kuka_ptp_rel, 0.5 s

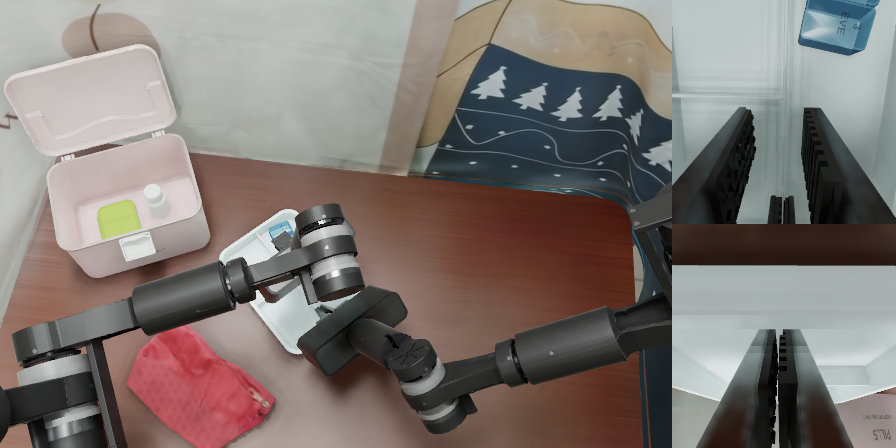R joints -27 95 -35 -83 -165 -47 90, 436 16 25, 44 43 -79, -71 71 -1, 2. L joints -114 -106 156 -74 -5 104 -112, 481 63 56, 15 16 -98, 72 -70 -1, 22. Camera 70 -43 1045, 46 5 -89, 11 -99 0

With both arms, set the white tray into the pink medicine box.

R: PTP_REL {A1 0.00, A2 0.00, A3 0.00, A4 0.00, A5 0.00, A6 -0.01, A7 0.06}
R: GRIP(0.0)
L: PTP_REL {A1 2.45, A2 -1.04, A3 -1.72, A4 3.58, A5 3.93, A6 -3.80, A7 1.61}
L: GRIP(0.0)
